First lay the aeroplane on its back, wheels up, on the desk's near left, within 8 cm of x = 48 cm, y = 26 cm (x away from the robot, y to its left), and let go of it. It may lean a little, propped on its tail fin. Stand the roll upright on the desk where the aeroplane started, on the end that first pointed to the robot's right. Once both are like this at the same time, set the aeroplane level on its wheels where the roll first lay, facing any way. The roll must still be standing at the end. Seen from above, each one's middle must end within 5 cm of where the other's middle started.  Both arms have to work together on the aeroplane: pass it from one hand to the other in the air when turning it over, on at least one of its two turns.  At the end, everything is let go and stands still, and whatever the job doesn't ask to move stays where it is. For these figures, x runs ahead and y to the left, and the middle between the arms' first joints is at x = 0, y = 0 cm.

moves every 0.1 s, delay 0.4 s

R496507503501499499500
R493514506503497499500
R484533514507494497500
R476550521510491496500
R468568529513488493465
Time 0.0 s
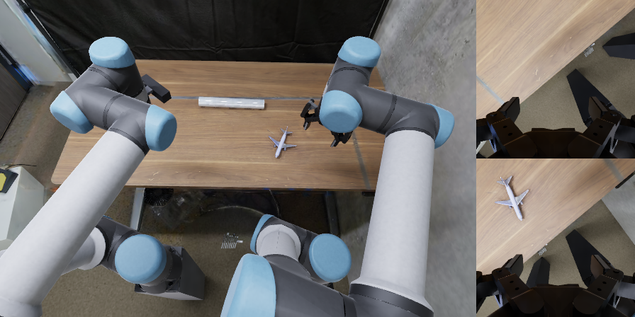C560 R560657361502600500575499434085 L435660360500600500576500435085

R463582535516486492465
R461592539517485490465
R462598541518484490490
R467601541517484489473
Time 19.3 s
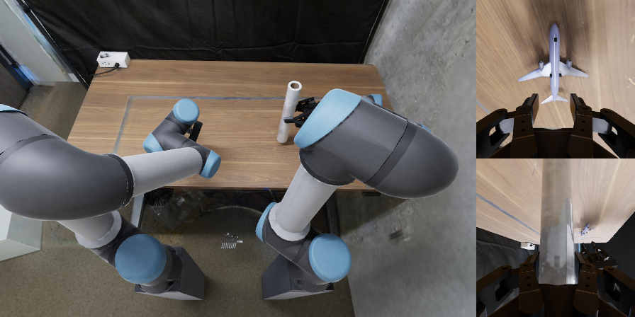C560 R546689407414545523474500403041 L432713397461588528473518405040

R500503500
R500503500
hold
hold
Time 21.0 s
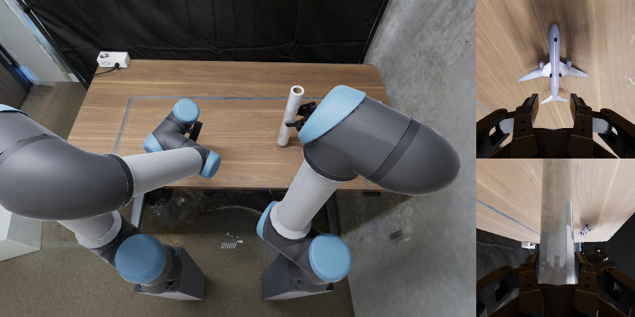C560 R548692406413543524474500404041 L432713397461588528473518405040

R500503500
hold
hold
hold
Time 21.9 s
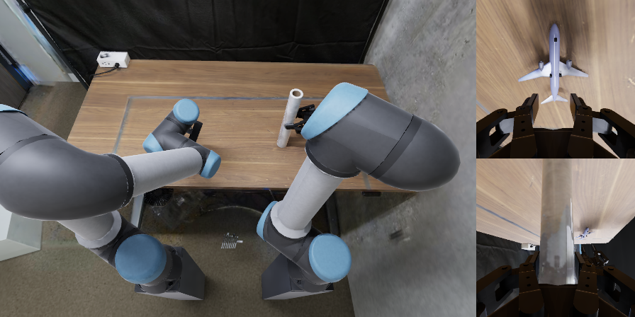C560 R548695406413543524474500404041 L432713397461588528473518405040

R503498500500500500540
R504498499500500500528
R511494497500500500514
R518491495
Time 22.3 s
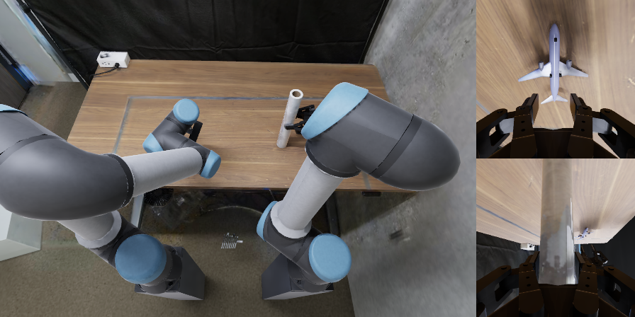C560 R547696406413543523474499403042 L432713397461588528473518405040

R529485492
R537481490
R538480490
R536480490
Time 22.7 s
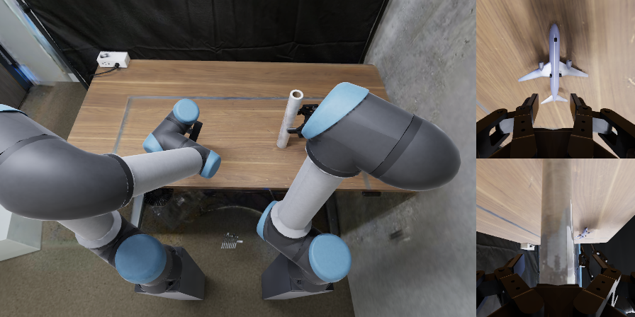C560 R549695405413543523474499403082 L432713397461588528473518405040

R526485493
R517490495
R510493498
R505496499
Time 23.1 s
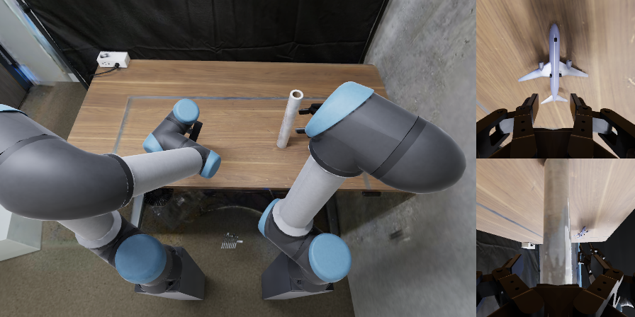C560 R556692403412542523474499403085 L432713397461588528473518405040

R503497500
R501498500
hold
hold
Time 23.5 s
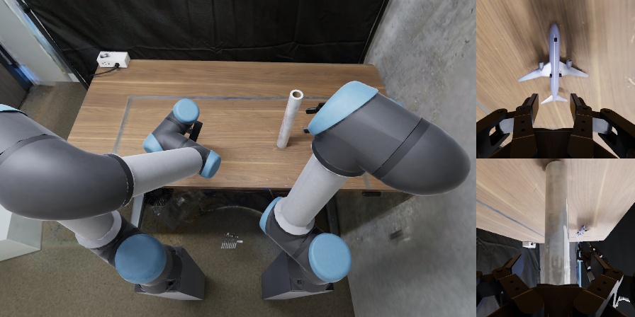C560 R561689402412542523474499403085 L432713397461588528473518405040

hold
hold
hold
hold
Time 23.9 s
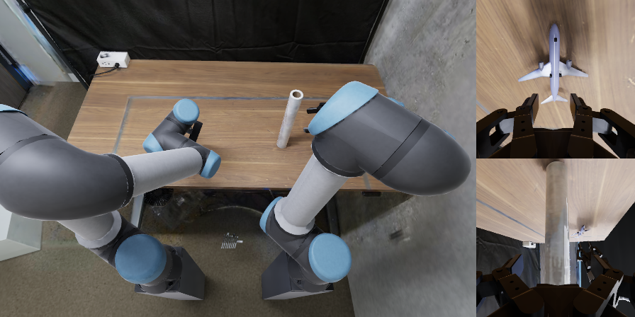C560 R562689402413543523474499403085 L432713397461588528473518405040

hold
L498505502
L496510503
L491521506
L487531509500500501500
L483537511
L481541512
L483536510
L485530508
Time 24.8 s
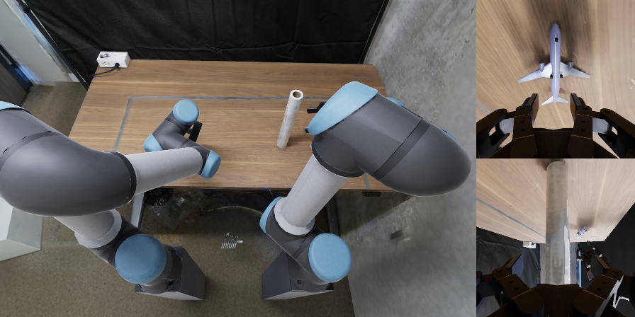C560 R562688402413543523474500403085 L432715398461588528473518406040

L489521505
L492514503
L495509501
L497506500
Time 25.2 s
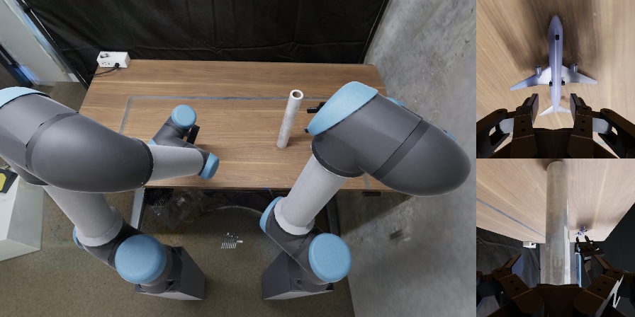C560 R562688402413543523474500403085 L428724400460587528473518406040

L498504500499499501460
L498503500499499501460
L498502500500499501460
L499501500
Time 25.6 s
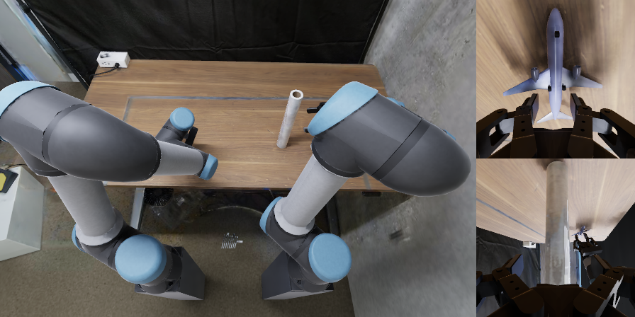C560 R562689402413543523474500403085 L426727401460587528473518406040

L499500500500500500471
L500500500500500500484
L500500500500500500484
L500500500500500500484
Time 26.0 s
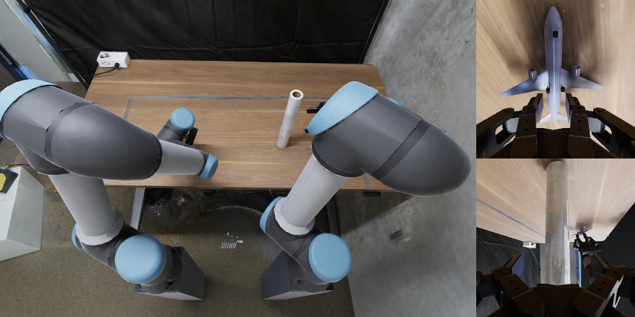C560 R562689402413543523474499403085 L426728401460587527473517405022

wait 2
R501491500 L501494500
R501483500500499500500 L501488500500500499490
R502461500500497500500 L503472501499500493490
R502441500501495500500 L505458503499500487490
R499419500501494501500 L510443505498500476490
R496403501501493501500 L514431507497500467490
R488394502501492501500 L519424510496500459490
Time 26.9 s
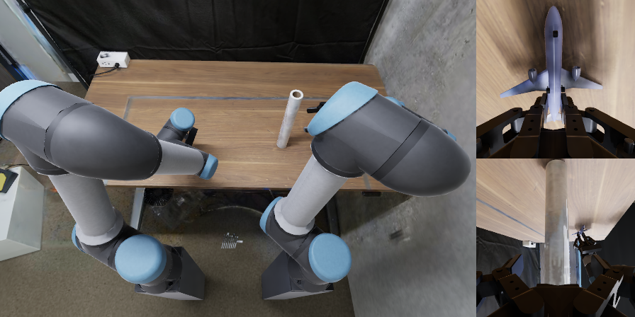C560 R562688402412542523474499403085 L425728401459587527473517405015

R481389504501492501500 L523420512495500454490
R467392507501491501500 L528418515494500451490
R456396511501491501500 L531417517493500450490
R439409515501491501465 L535418519491500449490
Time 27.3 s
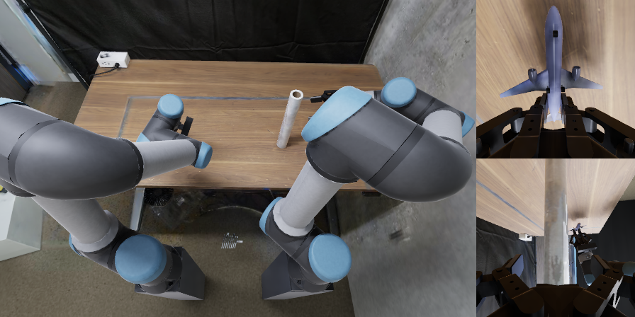C560 R562671402411541519479499402085 L427717402474593525477519405015

R426420519501492502465 L538419521490500449490
R413438522501492502465 L541421523488501449490
R404452525501492502490 L543423524487501450490
R397468527501492502473 L545425526486502450490
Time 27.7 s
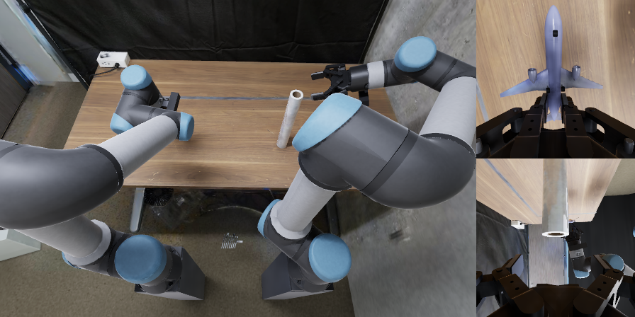C560 R555646404409540513486499401085 L434699405513597520485522403015

R393480528501492502488 L546427527485502450490
R390491529501491502500 L547431528484502452490
R389499530501491502500 L546435529484503453490
R390505529501491502500 L540444526485503460490
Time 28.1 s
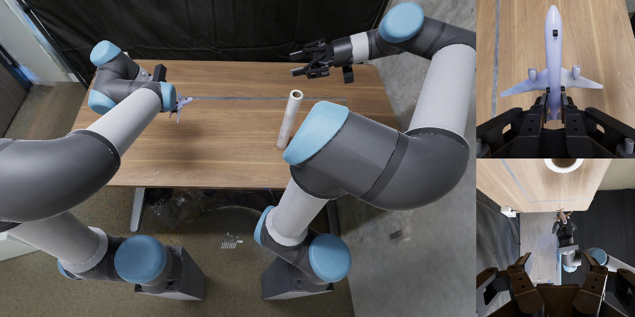C560 R535630409408538507492499400056 L444681410552585511493517402015

R391510529501492502500 L534454523487503466490
R403511526501493502500 L523467517491502477490
R416511522501494502500 L515478512494501485490
R439508516501496502500 L508487507497500492490
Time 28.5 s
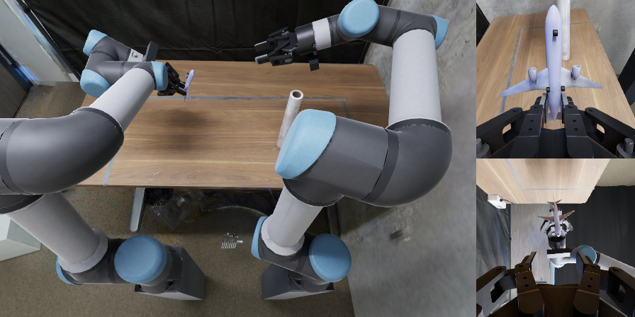C560 R509627415407537500500499400050 L455665417582558501496507400015

R459505511501497502500 L505493504499500496490
R476502507 L503496502
R487500504 L502497501
R494499502 L502498501
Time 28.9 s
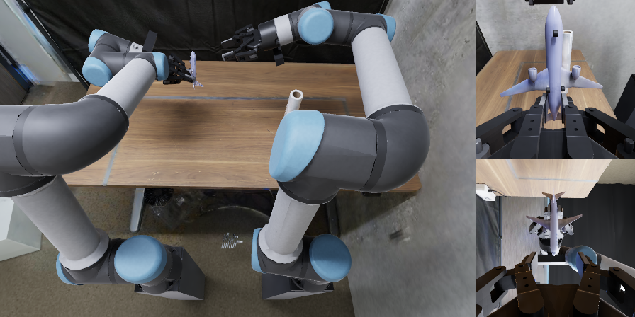C560 R488630421407536495505499400050 L461657421592539495495500400015

R497499502 L501498501
R499498501
R499498501
R500498501
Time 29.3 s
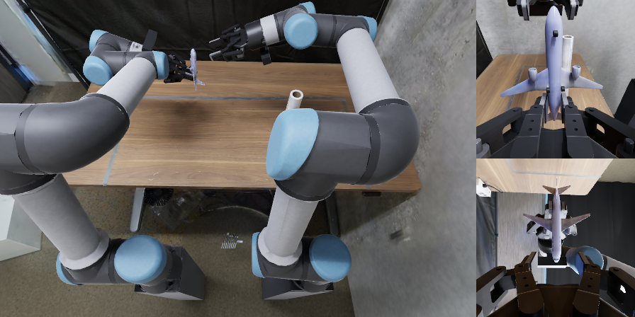C560 R478631423406534493508500400050 L462655422593536495495499400015

hold
hold
hold
hold
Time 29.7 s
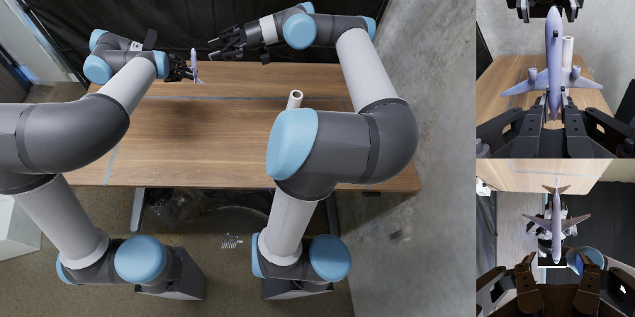C560 R477631423406534493508500400050 L462655422593536495495499400015

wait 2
R495503499
R491505499
R481509498
R472513497
R468515497
R466516497
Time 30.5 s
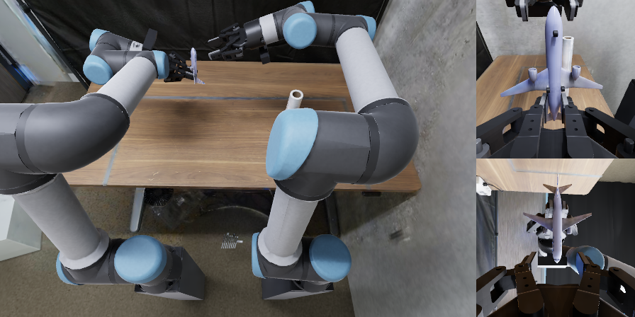C560 R477631423406534493508500400050 L462655422593536495495499400015

R472513497
R478511497
R485508498
R491505498
